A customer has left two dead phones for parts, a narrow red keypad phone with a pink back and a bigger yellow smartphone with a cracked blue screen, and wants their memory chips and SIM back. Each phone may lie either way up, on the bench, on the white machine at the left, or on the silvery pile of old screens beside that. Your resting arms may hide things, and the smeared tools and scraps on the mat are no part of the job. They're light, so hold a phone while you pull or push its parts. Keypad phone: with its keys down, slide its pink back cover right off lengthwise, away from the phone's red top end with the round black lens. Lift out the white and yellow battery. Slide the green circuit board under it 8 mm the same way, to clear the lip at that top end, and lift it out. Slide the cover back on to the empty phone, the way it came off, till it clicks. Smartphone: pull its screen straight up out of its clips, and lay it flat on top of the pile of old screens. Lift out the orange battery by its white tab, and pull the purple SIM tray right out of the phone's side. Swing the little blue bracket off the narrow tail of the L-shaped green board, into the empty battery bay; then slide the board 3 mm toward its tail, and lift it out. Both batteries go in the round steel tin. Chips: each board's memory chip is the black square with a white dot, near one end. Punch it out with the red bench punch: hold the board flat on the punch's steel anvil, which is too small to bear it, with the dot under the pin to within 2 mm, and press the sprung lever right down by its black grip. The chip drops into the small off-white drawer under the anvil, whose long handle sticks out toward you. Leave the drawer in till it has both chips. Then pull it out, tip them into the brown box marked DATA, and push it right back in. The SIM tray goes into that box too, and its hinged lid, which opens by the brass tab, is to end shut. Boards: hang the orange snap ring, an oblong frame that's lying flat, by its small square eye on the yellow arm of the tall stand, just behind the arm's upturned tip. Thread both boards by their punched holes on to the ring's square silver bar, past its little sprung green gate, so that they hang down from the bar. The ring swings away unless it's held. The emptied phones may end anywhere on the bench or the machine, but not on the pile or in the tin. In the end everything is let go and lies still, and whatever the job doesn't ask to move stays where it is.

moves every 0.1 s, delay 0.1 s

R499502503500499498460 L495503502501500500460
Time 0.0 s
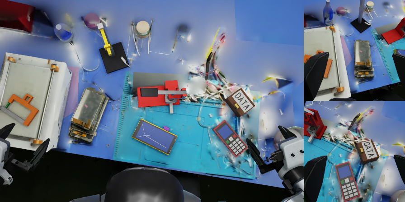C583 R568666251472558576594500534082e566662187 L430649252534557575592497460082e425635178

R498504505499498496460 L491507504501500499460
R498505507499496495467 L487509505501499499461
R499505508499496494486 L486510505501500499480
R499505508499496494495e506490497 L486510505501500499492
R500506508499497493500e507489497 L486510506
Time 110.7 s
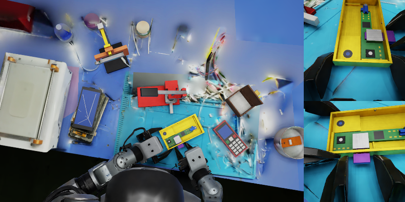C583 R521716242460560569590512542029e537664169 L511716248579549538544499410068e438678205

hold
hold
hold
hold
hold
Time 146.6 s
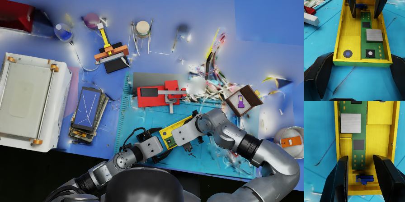C583 R526715254473596489458499591029e570651230 L511716248579549538544499410068e438678205

R500502497
R499501498
R499501498
R499501497
R500501498
R500501497
R499501498
R499501497
R500501497
R500501498
R500501498
R499501498
R500501498
R500501498
R500501498
R500501498
R500501498
R500501498
R500501498
R500501498
hold
R500501499500500500477
R500501499500500500477
R500501499500500500487
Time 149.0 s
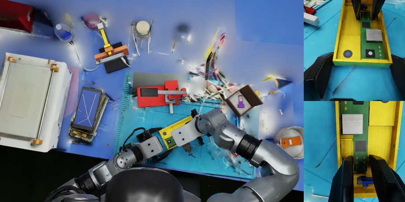C583 R526716253473596488457499590016e570652230 L511716248579549538544499410068e438678205

R500501499500500500490
R500501499500500500490
R500501499500500500490
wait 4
R501500500
R503500501
R504500501
R505499502
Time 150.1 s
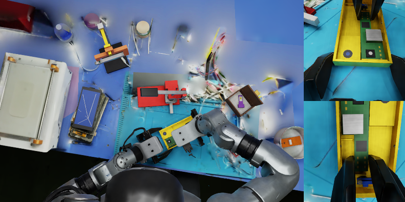C583 R526716253473596488456498590016e570651230 L511716248579549538544499410068e438678205

R506499503
R506499503
R504499502
R503498502
R503496502
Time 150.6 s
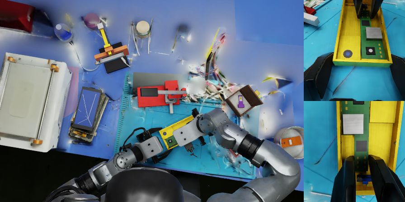C583 R527716253473596489456498590016e570651230 L511716248579549538544499410068e438678205

R503495501
R503494501
R502494502
R502494502
R501493502
R500492501
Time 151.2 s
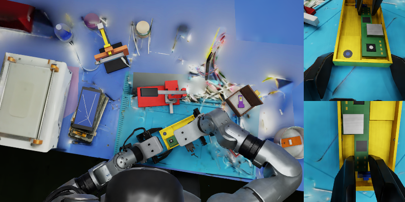C583 R528714254474596489457499590016e571650229 L511716248579549537544499410068e438678205

R499493501
R499493501
R499493501
R499492501
R499492501
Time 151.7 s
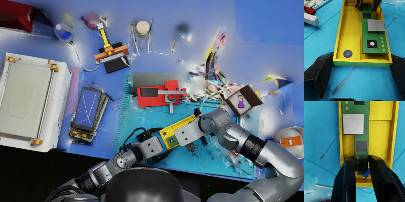C583 R528712253474596488457499590016e571649229 L511716248579549537544499410068e438678205

R499493502
R499494503
R499495503
R499496503
R499497502
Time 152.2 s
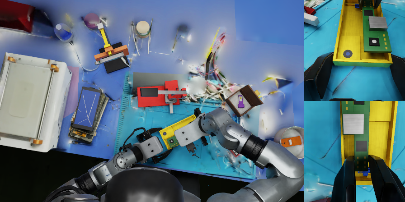C583 R528711253474596488457499590016e571648229 L511716248579549537544499410068e438678205

R499497502
R499497502
R499497502
R499497502
R499497502
R499497502
R499497503
R500497502
R500498502
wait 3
R499493501
R500487501
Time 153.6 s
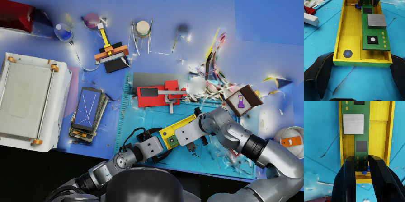C583 R528710254473596488457499590016e572648229 L511716248579549537544499410068e438678205

R500483500
R500485500
R502490505500503500490 L497497499
R506495510500506500490 L494494498
R509497514499508500490 L492491498
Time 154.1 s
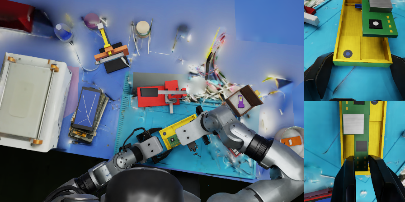C583 R528705255473596489459499591016e572645229 L510716247578550537544499410068e437677205

R511497516500508499490 L493489498
R510497516500508500490 L494488499500499498490
R507498511500506500490 L497489500
R507499511500505500490 L495487504501499497490
R507499511500505499490 L492486506501499497490
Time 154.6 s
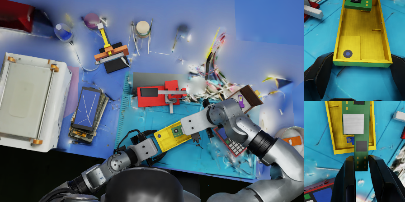C583 R532705260472596491468500595016e572645230 L506714246577551537544498410068e433675203

R508499513500506500490 L489485506500499497490
R507499513500506500490 L489484506500498497490
R507499513500506500490 L489484506500498497490
R507499513500506500490 L489485507501498497490
R507499513500506500490 L489485507501499496490
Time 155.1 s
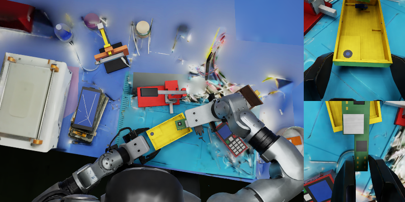C583 R536705265473596493477501597016e572645231 L499711248576553539547497412068e429671203

R505499510501505500490 L493486506501499496490
R505498511501505500490 L493485507501499496490
R506498512501506500490 L492485507501499497490
R508499514500507500490 L488485508501499497490
R508499513500506500490 L489484508502498496490
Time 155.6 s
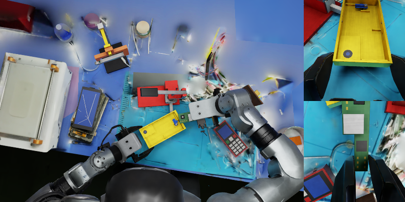C583 R538705268473596495483501599016e571645231 L495709249576553539548495413068e426667202

R508499513500506500490 L489483509502498496490
R508498513500506500490 L489483509502498497490
R507498514500506500490 L488483510502499497490
R505498511501505501490 L492486508502499497490
R503499507501503501490 L492486509502499497490
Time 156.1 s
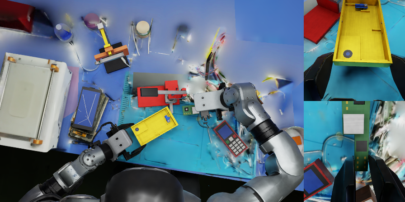C583 R542705273473596496492502600016e570645233 L488705251575552540551493414068e423662202

R501498504 L491486509502498497490
R502499502 L488485510502498497490
R500499502 L488484511503498497490
R500499502 L488484511503498497490
L487485511502498498490
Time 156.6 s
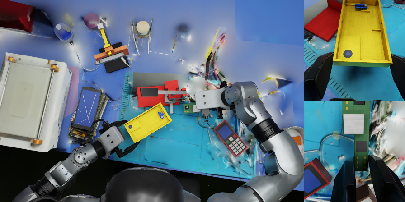C583 R542704274472596497493501600016e570646233 L483702253575551542552492415068e420658201

L486485512502498498490
R501499502 L490487511503498498490e498495497
L490488511503498498490e499496496
L488488511503498498490
L485488511502498499490
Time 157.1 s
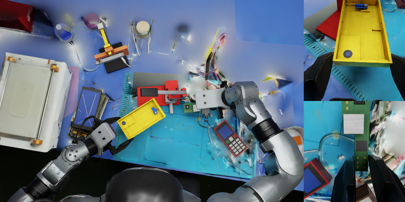C583 R542704274472596497493501600016e570646233 L478699256575551543554491417068e419655201

L485486512503497499490
L486485513503497499490
L485486513503497499490
L485486514503497498490
L488487512503498498490
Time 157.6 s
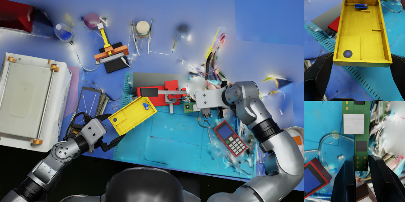C583 R542704274472596497493501600016e570646233 L472696258573551545558490419068e418651200

L488487512504498499490
L487487512504497499490
L485487513504497499490
L484486514504497499490
L484486514504497499490
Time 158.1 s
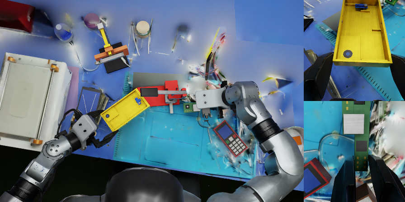C583 R542704274472596497493501600016e570646233 L468694261572550548560490421068e417649199

L484486514504496499490
L484486513504496500490
L487487512504497500490
L487487512504497500490
L486487512504497499490
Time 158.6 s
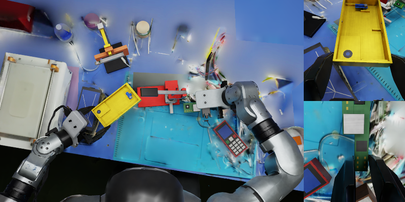C583 R542704274472596497493501600016e570646233 L462691264570550552564490424068e417646199

L483487512503496500490
L482487513504496500490
L482486513504496500490
L482487513504495500490
L482487513504495500490
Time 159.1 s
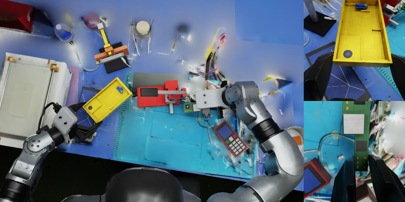C583 R542704274472596497493501600016e570646233 L455688267567550555568490427068e417645198

L486488511504496500490
L485489510504496500490
L484489510503495500490
L481489511504494500490
L480488510504494500490
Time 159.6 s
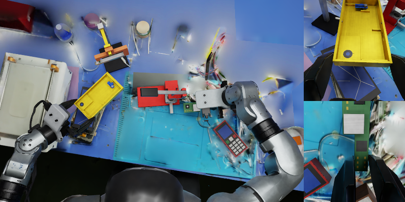C583 R542704274472596497493501600016e570645233 L450687269563550560572491431068e417645198

L480488510504494500490
L480487510504494500490
Re500495502 L480487511504494500490
Re500495502 L484488509504495500490
R500502498 L483489508504495501490
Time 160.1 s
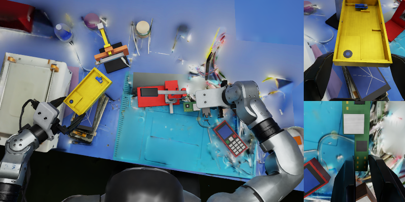C583 R542703275472596498493500600016e570645233 L443685271559549564577491437068e417644197

R500504496 L482489507504494501490
R501502498 L479489507504493501490
R500502498 L479489507504493501490
R500502498 L478489506504493501490
R501502498 L478489506504493501490
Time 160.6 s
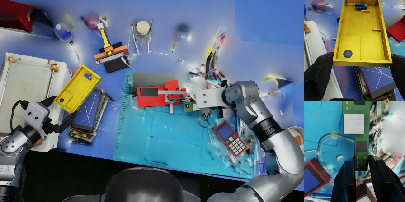C583 R542704275471596498493500600016e570644234 L436685272553550569582493443068e417644196

R501502498 L478488506504492501490
R501502498 L483489506504494501490
R501502498 L483489505504494501490
R501502498 L481490504504494501490
R500502498 L478490503504493501490
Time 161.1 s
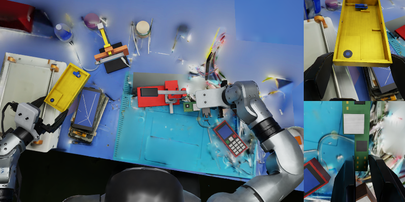C583 R542704275472596498493500600016e570644234 L431684272547550573586494449068e418644194

R500501498 L478490502504493501490
L478489502504492502490
L478489503504492502490
L478489503504493502490
L478490502504493502490
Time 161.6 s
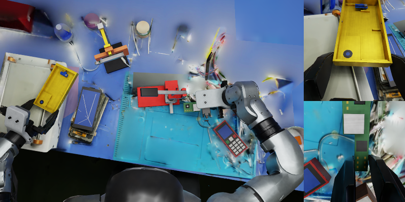C583 R542704274472596498493501600016e570644234 L423683271539550577590495458068e418644192

L478491500503492502490
L479491499503493502490
L480491500503493502490
L481490501504494502490
L483490501504494502490
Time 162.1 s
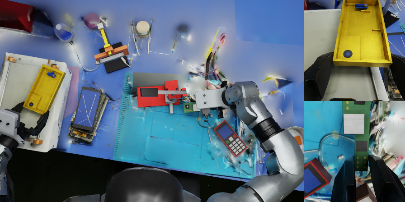C583 R542704274472596497493501600016e570644234 L416684270531551580594496466068e419644191

L484490501504495502490
L485491501503495502490
L485491501503495502490
L486491501503496502490
L488490502504496502490
